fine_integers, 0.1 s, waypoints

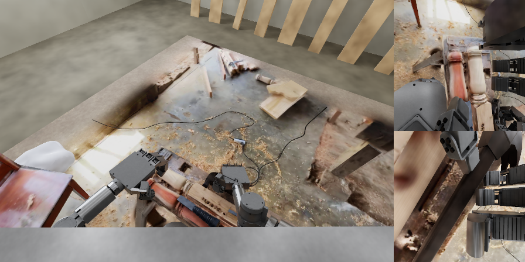R 379 -122 32, -23 23 -94, -79 52 32, 13, tips -61 -80 124, -66 -108 131, -34 -105 112, -6 -90 64. L 334 157 207, -14 -13 -98, 98 -18 -12, 56, tips -57 79 131, -67 141 126, -45 168 130, -11 105 32. Base. Camera 61 2 861, 61 0 -79, 0 -100 0
37946,-12223,3197,14190,-26479,-4825,1294,-6112,-8024,12436,-6567,-10819,13126,-3389,-10470,11178,-561,-8977,6360,33426,15736,20670,23873,20123,-3016,5587,-5735,7870,13130,-6677,14052,12631,-4519,16766,12964,-1118,10474,3187,0,0,0

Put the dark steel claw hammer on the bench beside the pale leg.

38347,-12024,2397,14254,-26515,-4828,1181,-6118,-7966,12516,-6552,-10788,13103,-3389,-10472,11179,-558,-8985,6383,33428,15736,20673,23875,20124,-3011,5938,-5726,7921,13087,-6630,13946,12596,-4469,16660,12952,-1104,10472,3229,-16,-7,0
